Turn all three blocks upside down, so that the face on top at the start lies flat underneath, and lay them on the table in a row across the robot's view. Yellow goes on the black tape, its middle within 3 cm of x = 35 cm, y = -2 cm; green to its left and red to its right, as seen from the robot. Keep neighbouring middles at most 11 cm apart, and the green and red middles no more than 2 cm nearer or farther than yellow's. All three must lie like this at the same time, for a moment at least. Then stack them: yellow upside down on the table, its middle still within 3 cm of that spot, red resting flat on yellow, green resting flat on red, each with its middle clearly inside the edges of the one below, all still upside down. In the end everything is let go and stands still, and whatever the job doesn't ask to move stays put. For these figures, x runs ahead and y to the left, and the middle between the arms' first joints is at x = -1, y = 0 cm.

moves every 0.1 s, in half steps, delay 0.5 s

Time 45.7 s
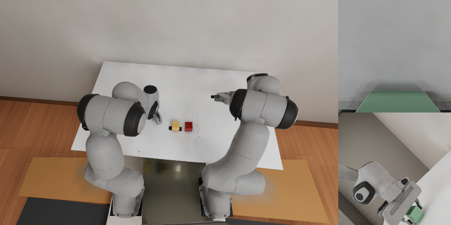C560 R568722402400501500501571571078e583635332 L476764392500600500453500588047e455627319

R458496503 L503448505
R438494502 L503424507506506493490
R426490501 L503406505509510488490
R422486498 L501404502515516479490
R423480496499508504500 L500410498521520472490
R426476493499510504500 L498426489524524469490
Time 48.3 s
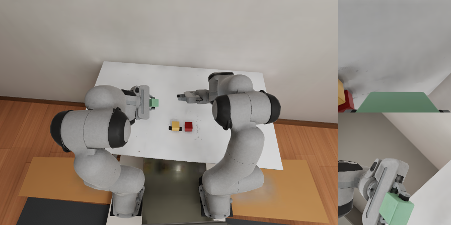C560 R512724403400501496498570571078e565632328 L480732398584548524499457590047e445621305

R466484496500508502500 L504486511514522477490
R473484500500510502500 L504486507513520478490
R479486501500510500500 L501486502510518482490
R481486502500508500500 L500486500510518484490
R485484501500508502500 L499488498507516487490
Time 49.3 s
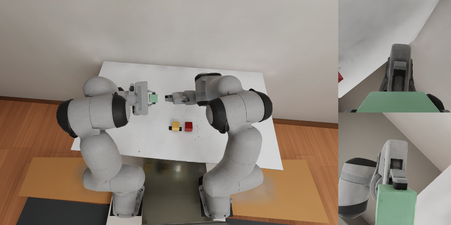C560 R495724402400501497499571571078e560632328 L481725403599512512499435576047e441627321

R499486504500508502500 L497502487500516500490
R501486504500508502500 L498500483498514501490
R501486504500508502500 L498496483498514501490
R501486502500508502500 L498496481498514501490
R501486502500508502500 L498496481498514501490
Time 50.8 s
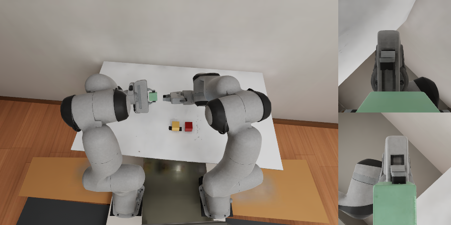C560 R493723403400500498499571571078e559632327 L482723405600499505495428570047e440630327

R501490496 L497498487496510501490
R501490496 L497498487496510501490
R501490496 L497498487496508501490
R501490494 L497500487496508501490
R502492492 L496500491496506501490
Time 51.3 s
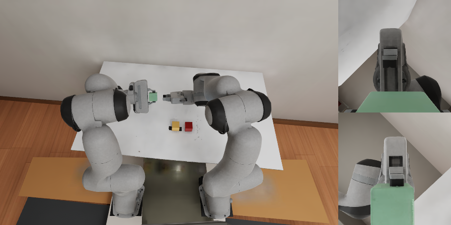C560 R493723403400500498499571571078e559632327 L482723404600499503497428570047e440630327

R501494494 L496500493496506501490
R501496494 L496498493496506501490
R501498496 L496498493496506501490
R501498496 L496500493496506501490
R472500497 L499500496496506501505
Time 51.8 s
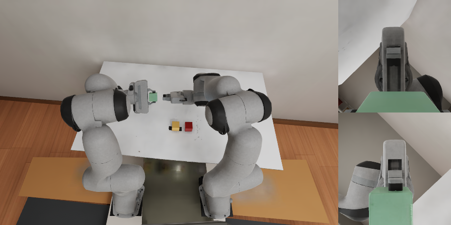C560 R493722403400500500500571571078e559631327 L482723403600499502498428570047e440630327

R442500501 L500500500496506501500
R438500500 L500500500496506501500
R427502503 L500500500496506501500
R424502509 L501500496496506501500
R437504514 L501500496496506501500
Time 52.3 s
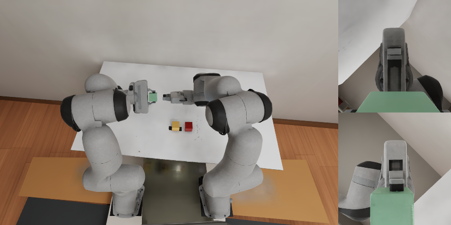C560 R492722403400500500500571571078e559631326 L482723403600499502498428570047e440630327

R449508517 L501500494496504501500
R469512517500498500495 L501500494496504501500
R485514519498498501495 L501500494496504501500
R493514519498500501490 L501500494496504501500
R498514518498500501490 L501500494496504501500
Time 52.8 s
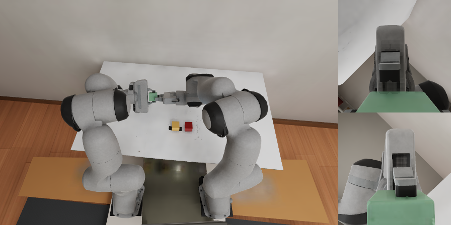C560 R479721401400501501501570571078e556631325 L482722404600499502498428569047e440631327

R498514518500500502490 L501500494496504501500
R495510513499498504490 L499504498495502503500
R495508513499498504490 L499502498495502503500
R495506513499496504490 L498504501
R495506511499496504490 L500504502
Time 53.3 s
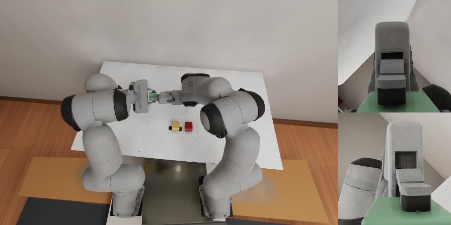C560 R476721402400502501502571571055e554631325 L482722403600498501498428569047e440631327

R495506511501496504495 L500504502
R495506511501496504495 L500504502
R495506511501496504495 L500504502
R495506511501496504505 L500504502
R495506511 L500504502497500503532
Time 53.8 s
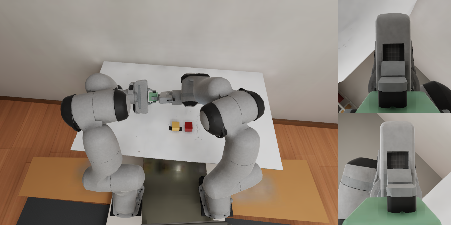C560 R476722402400502501503571571047e554631326 L482722403600498500499429570047e440631328

R495506511 L500504502497502503532
R498506508 L500502500500502502523
R499504504
hold
hold
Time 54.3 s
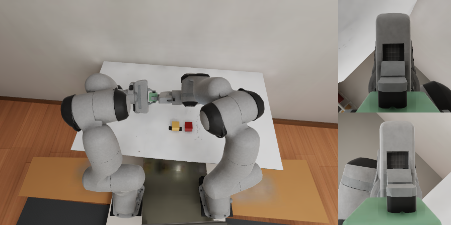C560 R476722402400502501502571571047e554632326 L482722403600499500499429571056e440631328

R504498499
R505500497
R505500497 L473502500
R505500497 L442502501
R505500497 L436500501
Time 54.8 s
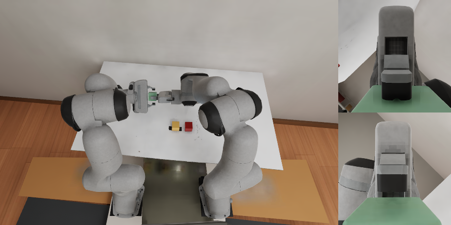C560 R475722404400501501501571571047e553633328 L481722403600499499500430571077e440631328

R514502495504494491500 L419496502
R525504491509490480500 L414496500
R532506487514486466500 L414496500
R535506484519484455500 L418496499
R532500477520482449500 L436496499
R528494470521482445500 L452496501
R525492463521482445500 L475496500
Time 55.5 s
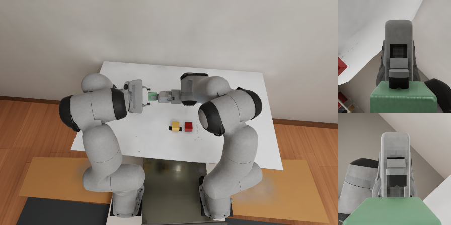C560 R476723403400502498500570571047e553633327 L470723403600502499502430571077e437631328

R524494460521482445500 L490494500
R525500455521482445500 L496494499
R528504451521482445500 L497494497
R531508448523484446500 L497492497
R531508448523484446500 L497492497
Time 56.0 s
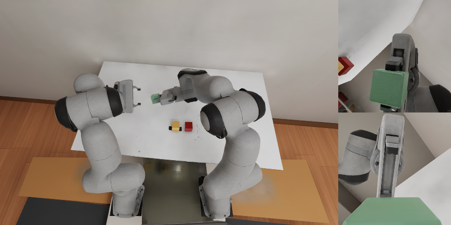C560 R481727401405530488509560580047e554630323 L458723403600502500501430571077e434633330

R531508446523484448500 L497492497
R530506443523484448500 L497494497
R530508443525484448500 L497494497
R528510441525484448500 L497494497
R527512439526484449500 L497496497
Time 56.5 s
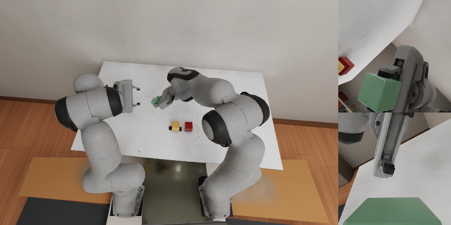C560 R483729395422560482514545588047e554626315 L458723404600502499502430571077e433633330

R525514438526484451500 L497496497
R523518436528484451500 L497496497
R523522436528484451500 L497496497
R522528440527484453500 L497496497
R521528445527484455500 L498498500
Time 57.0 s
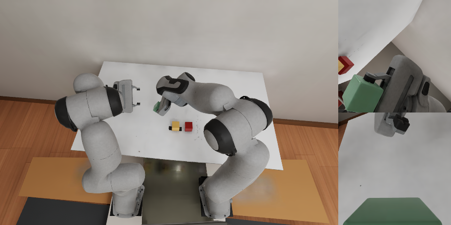C560 R486734387448584482513529595047e553623309 L458723403600501499501430571077e433633330

R515516460521488470500 L500498500
R513516472520490474500
R512516482520490476500
R511518486520490476500
R505518489517492481500
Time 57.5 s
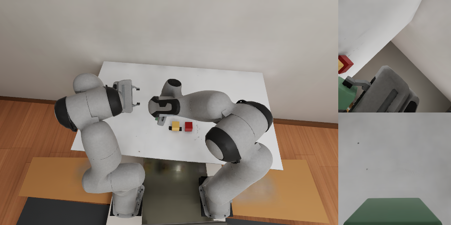C560 R489742377481597488507513599047e553622305 L458723403600500499501430571077e433633330

R498520491512494491500
R497520495509498496500
R498522500508500500500
R498522501508500500500
R498522501508500500500
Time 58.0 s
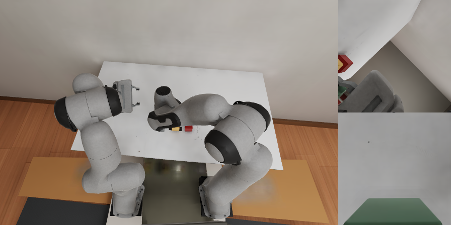C560 R491745373499600496501505600047e551622304 L458722403600500499500430571077e433633330

R498516501508500500500
R498510501508500502500
R498504501508500502500
R498500501510500502500
R498498501508500502500
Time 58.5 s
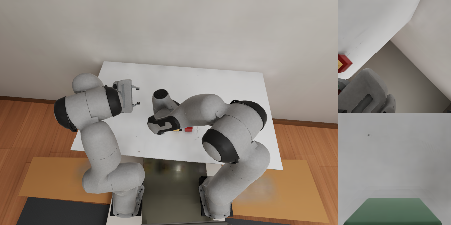C560 R491749372501600496500504600047e550623305 L458722403600499499500429571077e433633330

R498498501508500502500
R498500500508500502500
R498522500508500502490
R498544500508500502490
R500558500508500502490
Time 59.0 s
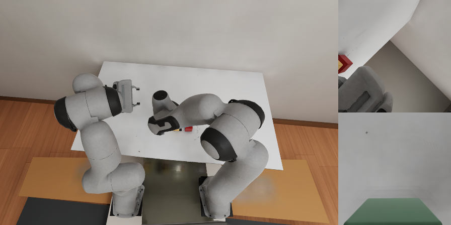C560 R491751372501600496500504600047e549624307 L458722403600499499500429571077e433633330

R500564502508500500490
R498554501506500499490
R497540503506500501490
R495522505508500502490
R494512507508500502490
R494504509508500502490
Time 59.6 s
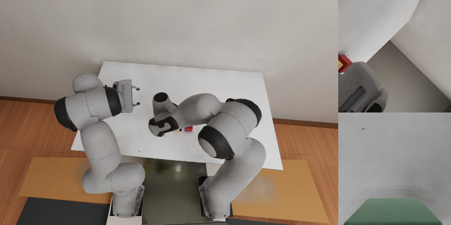C560 R492757372501600497500503600047e547625309 L458722403600499499500429571077e433633330

R494504507508500502490
R494504507508500502532
R494504507508500502532
R494504507508500502524
R494502507508500502500
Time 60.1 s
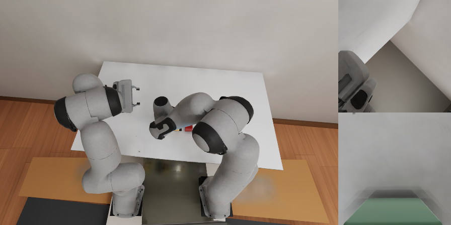C560 R492762371501600496500504600047e544628313 L458722403600499499500429571077e433633330

R495502503
hold
hold
hold
hold
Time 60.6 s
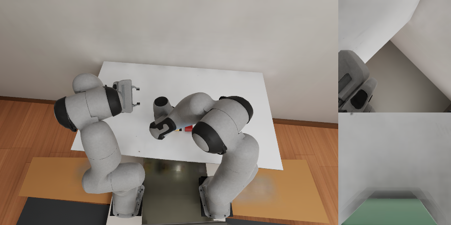C560 R492763372501600498500502600078e544628313 L458722403600499499500429571077e433633330

R504462501
R513426499
R537386499
R563352494
R560374489
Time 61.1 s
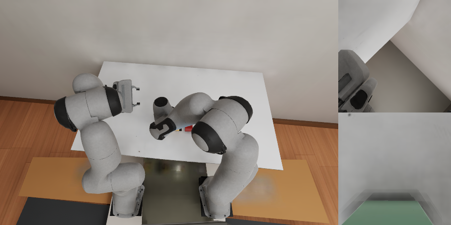C560 R491763372501600499500501600076e544627313 L458722403600499499500429571077e433633330

R582388482
R602408477498494500500
R614430478496494499500
R620442479498494500500
R607452480498494500500
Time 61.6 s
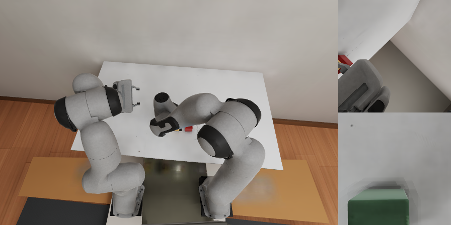C560 R494749375500600501503499600076e550624306 L458722403600499499500429571077e433633330

R606464478498492500500
R604472477498492500500
R598478478498492500500
R589488478498494501500
R579492478498494501500
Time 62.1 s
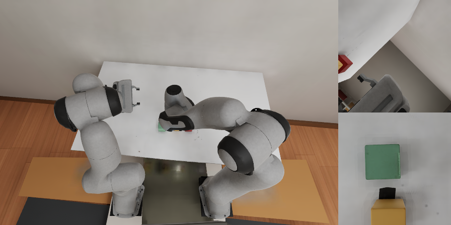C560 R510738375501600501504499600076e562619294 L458722403600499499500429571077e433633330

R567496479498494501500
R556496480500494500500
R545494482500492500500
R530498485501492502500
R522502487501492502500
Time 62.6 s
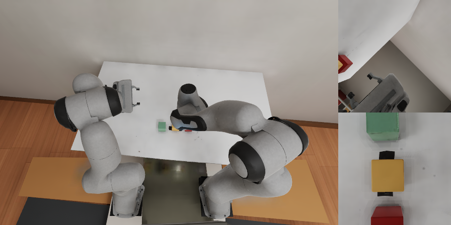C560 R526737374501600500503500600076e568618288 L458722403600499499500429571077e433633330

R515504487501494502500
R513508489501494502500
R512512491501494502500
R512510493501494502500
R512508495500494502500
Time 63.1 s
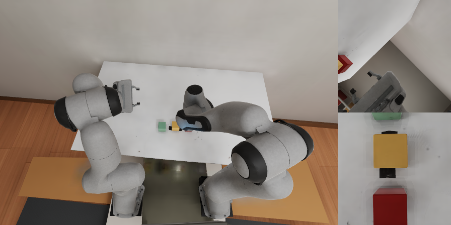C560 R532738373502600499503501600076e570618287 L458722403600499499500429571077e433633330

R512504495500494502500
R511502496500494502500
R511502498500494502500
R511502498
R511502496
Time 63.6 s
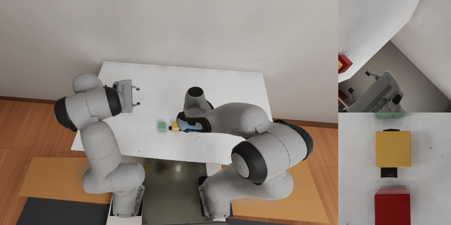C560 R532740372501600500503500600076e570618287 L458722403600499499500429571077e433633330

R511502496
R511502496
R511502496
R511502498
R509502498
R507500497
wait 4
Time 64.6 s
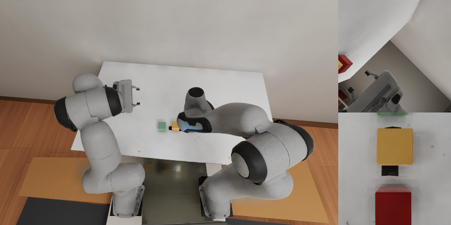C560 R533740372501600500501500600076e570618287 L458722403600499499500429571077e433633330

hold
hold
R497498497
R497498497
R495498497
R495498497
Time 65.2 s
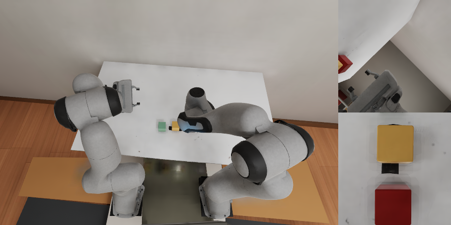C560 R534741372501600500500500600076e570618287 L458722403600499499500429571077e433633330

R495498497
R497498497
R497496497
R497526497
R495556497
R495570497
R494592501
R493602504
R492590508
R490584508
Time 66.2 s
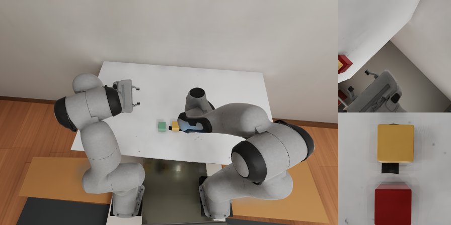C560 R534742372500600501500499600076e569618289 L458722403600499499500429571077e433633330

R489576510
R487560511
R487546513
R487530513498502500460
R487518513498502500460
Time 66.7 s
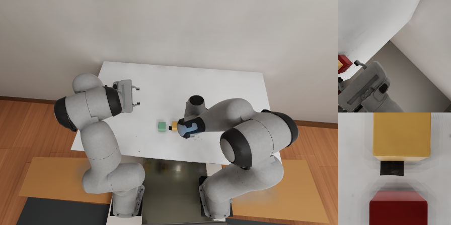C560 R534757371500600501500499600076e563620299 L458722403600499499500429571077e433633330

R489510514498502500460
R489508512498500500460
R489508512498500500460
R489508510498500500460
R485478511
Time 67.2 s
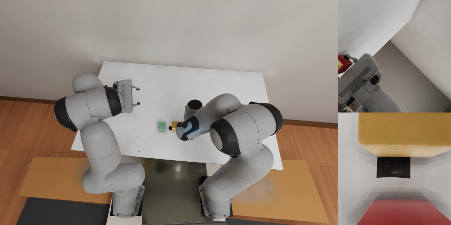C560 R534764371500600501501499600047e558622307 L458722403600499499500429571077e433633330

R481448510
R467420511
R455394506
R434392503
R418402501
R410438499
